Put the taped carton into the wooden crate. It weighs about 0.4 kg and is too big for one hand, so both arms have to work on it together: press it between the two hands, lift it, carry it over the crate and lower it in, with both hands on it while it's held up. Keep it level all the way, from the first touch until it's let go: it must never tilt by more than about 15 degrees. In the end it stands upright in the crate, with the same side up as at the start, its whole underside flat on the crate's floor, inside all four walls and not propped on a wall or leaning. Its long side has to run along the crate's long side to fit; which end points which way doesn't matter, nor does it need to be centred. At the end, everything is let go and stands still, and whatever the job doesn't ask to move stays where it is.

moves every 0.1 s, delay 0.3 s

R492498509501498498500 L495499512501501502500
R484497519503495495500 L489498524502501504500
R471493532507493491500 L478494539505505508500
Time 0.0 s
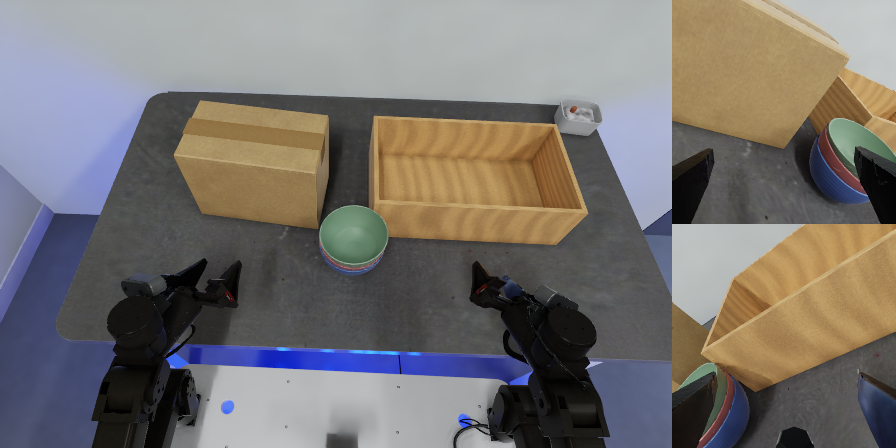C558 R578661328481527595580560499088 L455660330542520589582451472088

R461488540510492488500 L469490548508507510500
R454484542513493487500 L461485549512510511500
R453480542515494487500 L457481547515512512500
R452480542516495488500 L454484544515513511500
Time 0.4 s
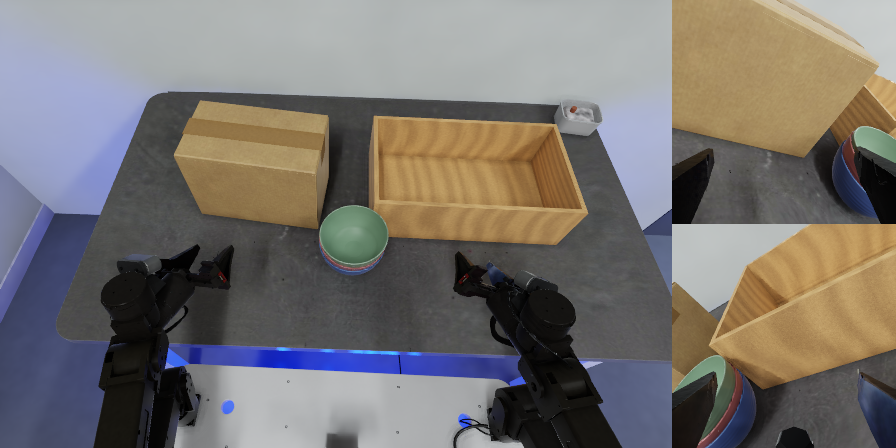C558 R567662337473527592584553510088 L446662344541524588585454473088

R451482541515495488500 L454488543515513510500
R450486541514495488500 L454493543514513510500
R450489541514495488500 L454497544514513510500
R451494541514495488500 L457500547513512509500
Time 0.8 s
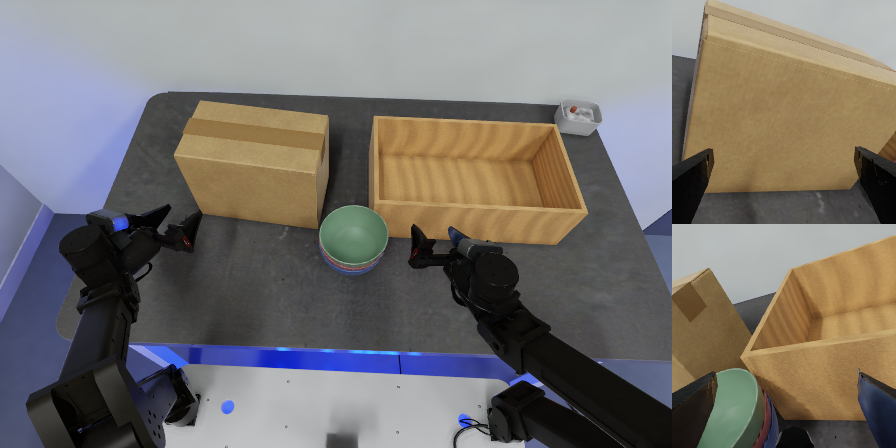C558 R551659352468520593590538523088 L430658360548516586585466459088

R451495540514495488500 L461503550512511508500
R456496535513496489500 L470502547510509507500
R461496530512496491500 L477502543509508506500
R471498522509497493500 L486501534506506504500
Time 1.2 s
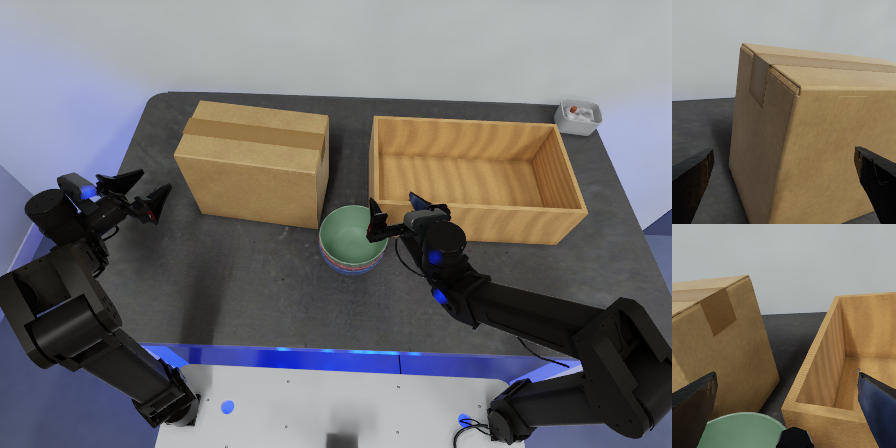C558 R532656368463511592592520535088 L413658379559508581580482443088

R478499516506498494500 L493502527504505502500
R487500508503499496500 L499503514501503500500
R494502503 L501504505
R497504501 L502504502
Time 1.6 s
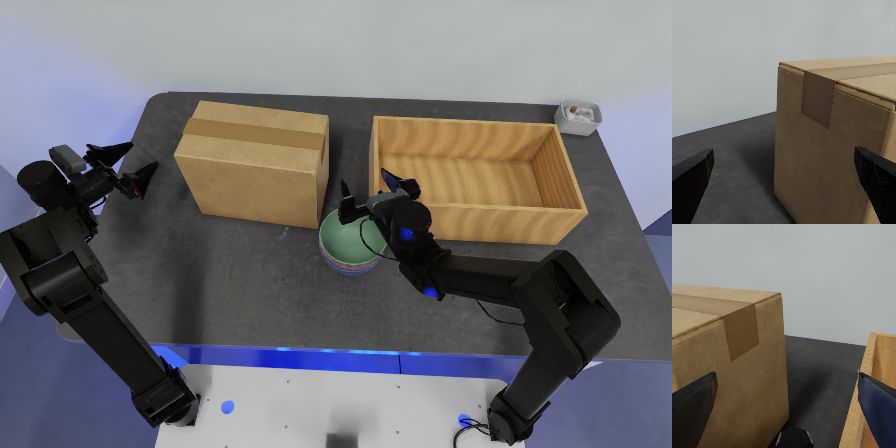C558 R520655379459504591591505540088 L404658395564504577577495436088

R498504501 L502504502
R498504501 L502504502
R499503501 L502504502
R499502500 L501503501
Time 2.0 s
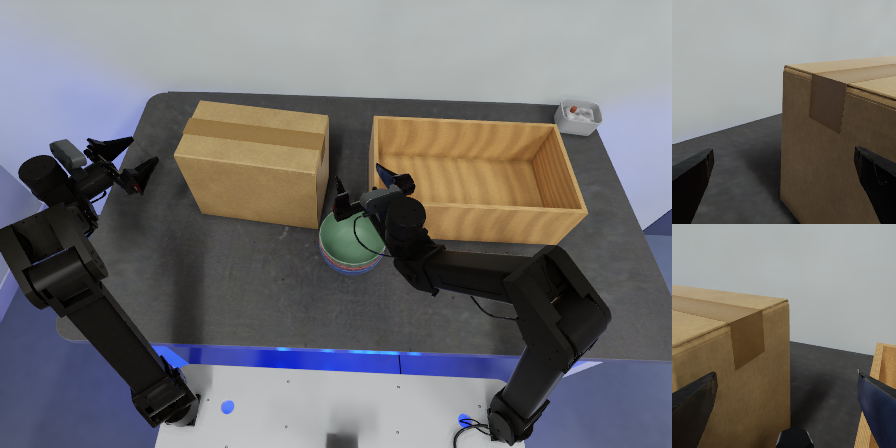C558 R518654380459503591591503541088 L403658397565503576576496435088

hold
hold
hold
hold
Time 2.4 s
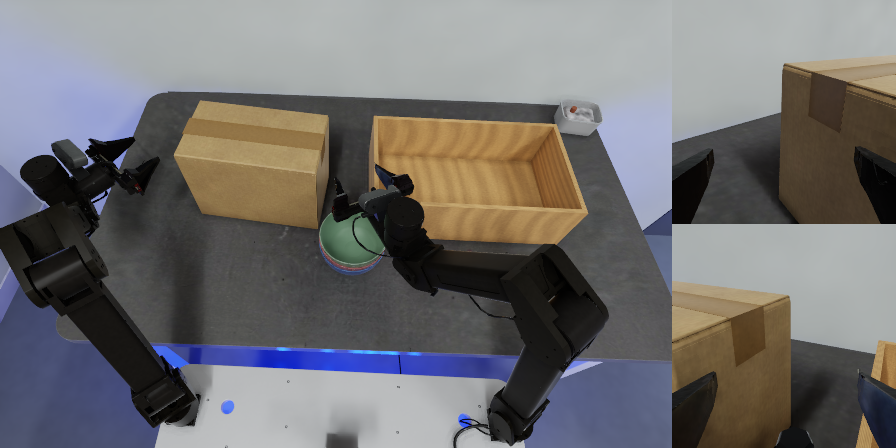C558 R517655380458503591591502541088 L404658397566503575575496435088

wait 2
R499501511 L504499509
R498502521 L507499518
R498504530 L511499528
R496505534500498500500 L512499533
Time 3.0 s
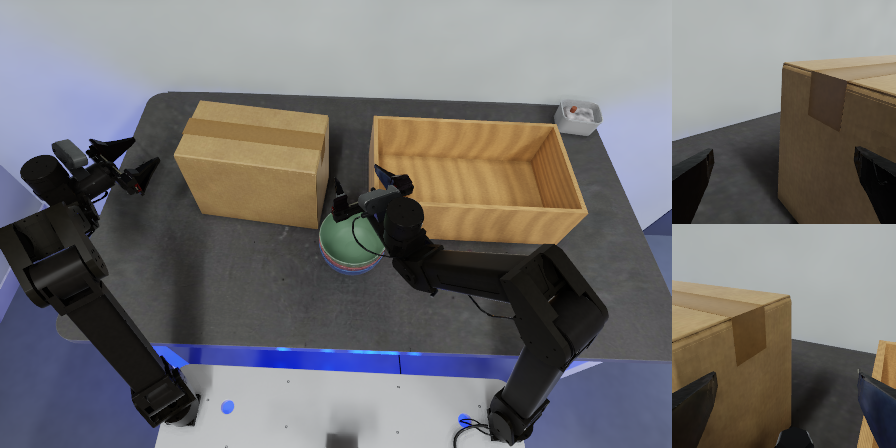C558 R517655381458503591591502541088 L404658398566503575575495434088

R493506535 L514499534
R492506535 L516499532
R487505524 L516500521
R483505513 L517501511
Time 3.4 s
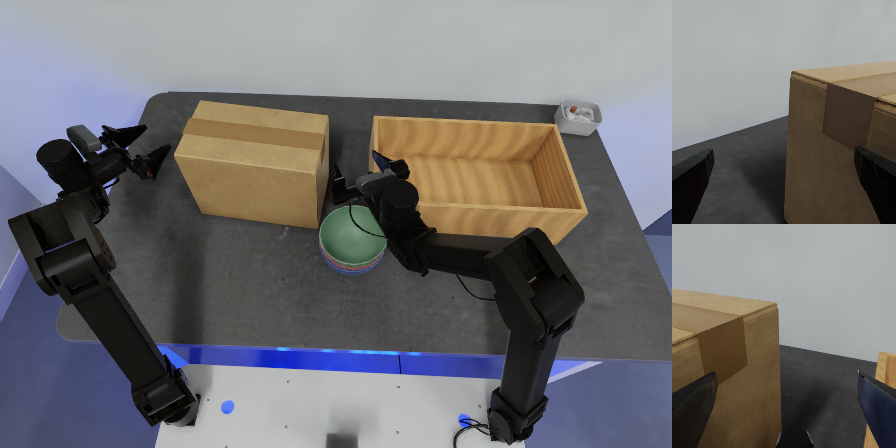C558 R516656395459502591591502541088 L410657409567503574574495433088

R479504504 L517500502
R478503500 L518500496
R486502498 L512498496
R488502496498497499500 L510498497
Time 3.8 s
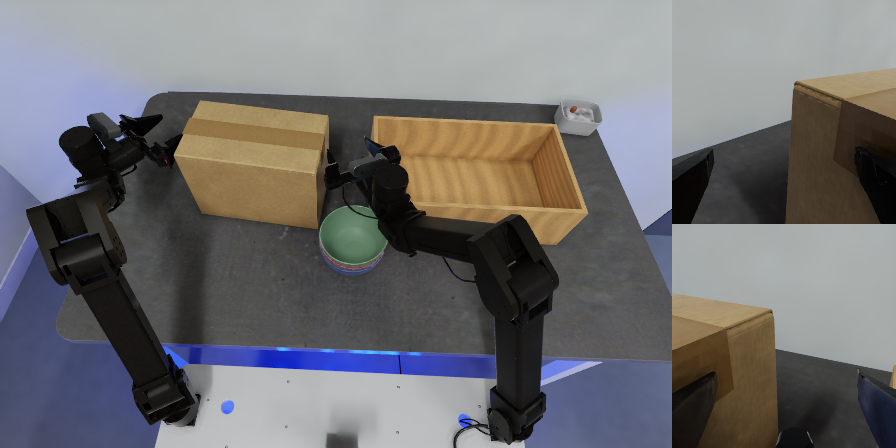C558 R512657402458502591591502542088 L416658415567504575575494434088

R488497495499495499500 L510497497
R489493494499495499500 L510496497
R489493494499495500500 L510496497
R489494494500495501500 L510497497
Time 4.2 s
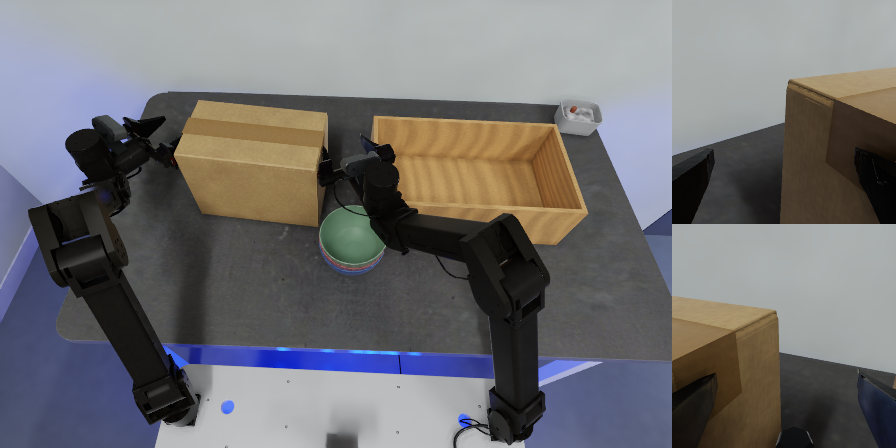C558 R510657403462502592592502538088 L417658414563504577577494437087

R488494494501495501500 L510497497
R489494494501495501500 L510496497
R489494494501495501500 L510497498501503501500
R488494494501495502500 L509497498
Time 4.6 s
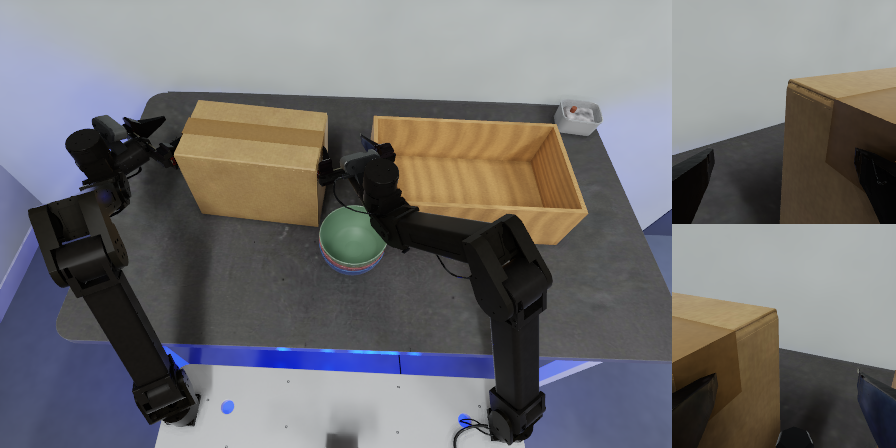C558 R510657403462505592592501538088 L417658414563504577578494437087

R488494494501495502500 L508498498
R488494494501495501500 L508498498501503500500
R489495494501495501500 L507499498
R490495495501495501500 L507499498
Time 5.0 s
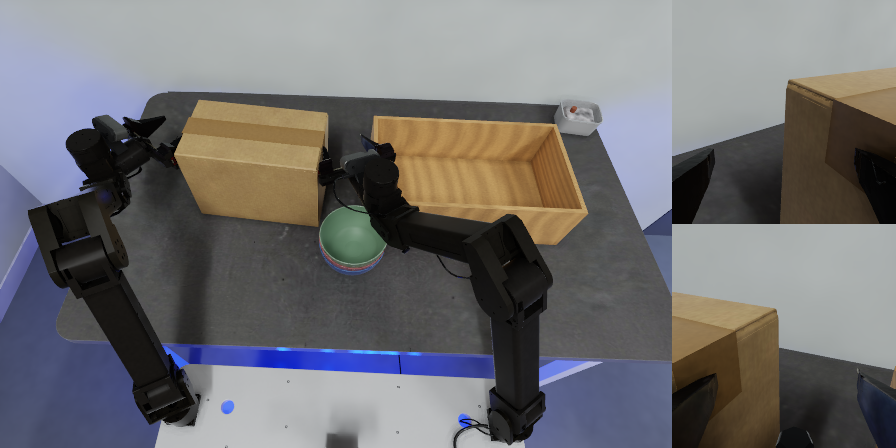C558 R511657403462505592593501538087 L417658414563504578578495437087

R490496495501495501500 L507499498
R490496495501495501500 L507499498
R490496495501495501500 L507499499
R490496495501495501500 L507499499
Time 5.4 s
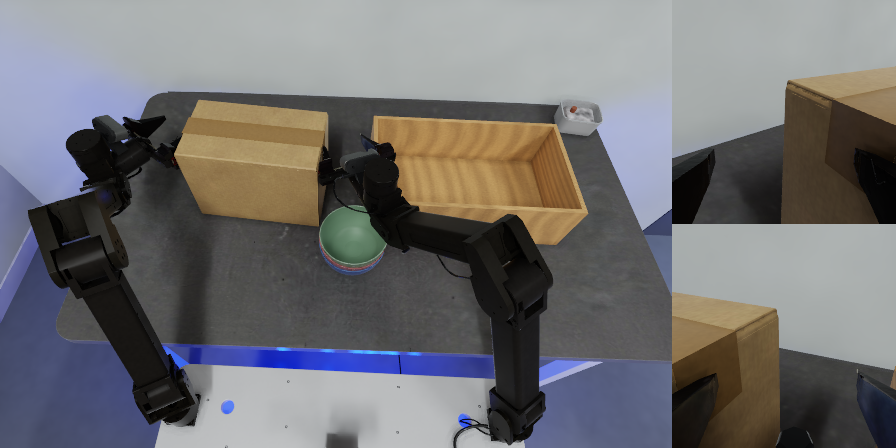C558 R511656403462505592593501538087 L417658414563504578578496437086

R490496495501495501500 L506499499
R490496495501495501500 L506499499
R490496495501495501500 L507499499
R489496495501495501500 L507499499
R489496495501495501500 L506499499
R490490494501495501500 L506490499
R491484494501495501500 L506482499500503499500
R491470495501495501500 L505465499500503500500
R491460495501495501500 L504453499
R491451495501495501500 L504445498
R491448495500495501500 L504444498
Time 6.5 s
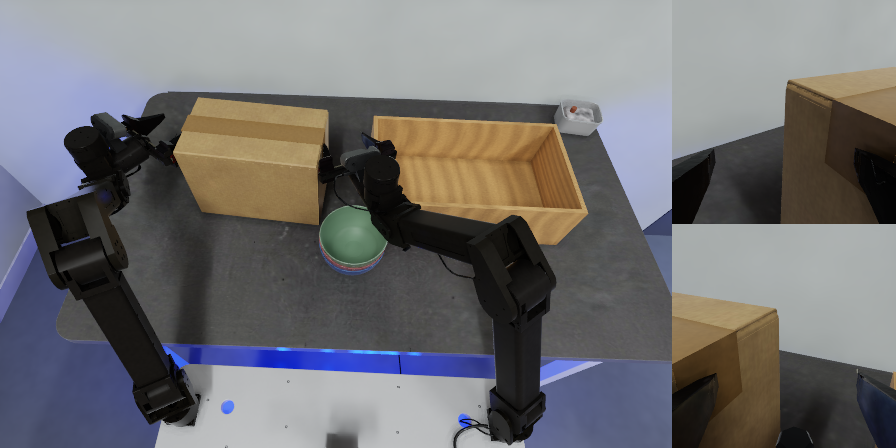C558 R511653403462505592593501538087 L417654414563504578578495437086

R491447495499495500500 L504445497499503499500
R491447494499495500500 L504445497499503499500
R491457494499496500500 L504453497499503499500
R491467495499496500500 L503461496499503499500
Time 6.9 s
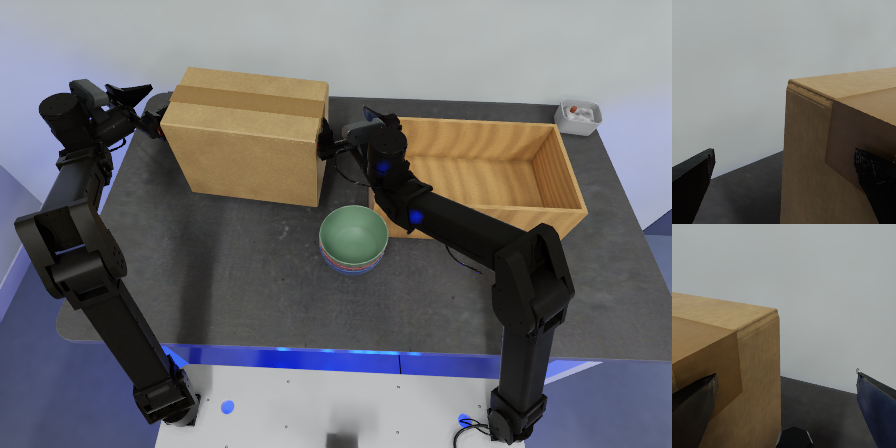C558 R511631404462503592592502538087 L417632415563504578578496437086

R492482496498496499500 L503473496499503499500
R491490496498496499500 L503480496499503499500
R491499497498496499500 L503491497499503499500
R491504497498496499500 L503497498499503499500
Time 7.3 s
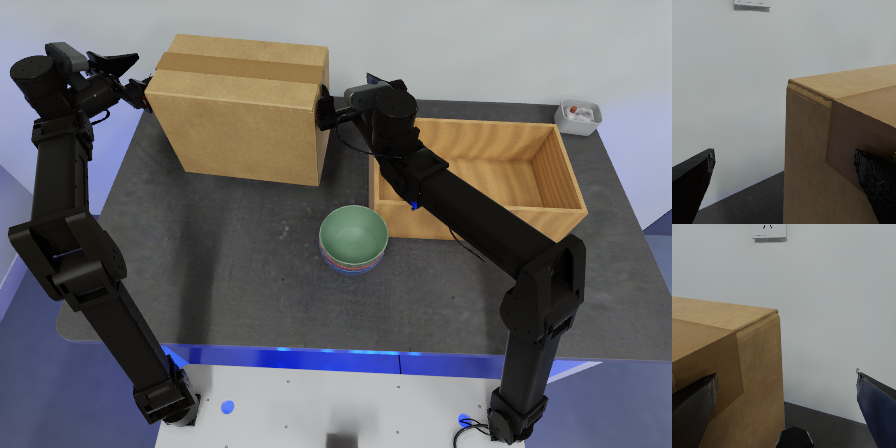C558 R510615403461501592592502539087 L418617415563503578578497437086

R491506497499496499500 L502499498499503499500
R491506497499496500500 L502498498
R491505498499496500500 L503497497
R491505498499496500500 L503496497
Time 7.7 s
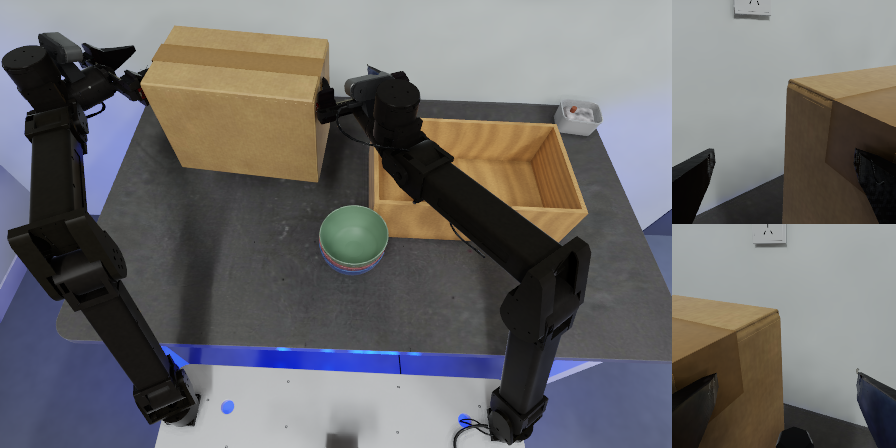C558 R510613403461503592592502539087 L418615415563504578578495437086

R491504497500496500500 L503497497
R492504497500496500500 L503497497
R492503497500496500500 L503497497
R492503497500496500500 L503497497
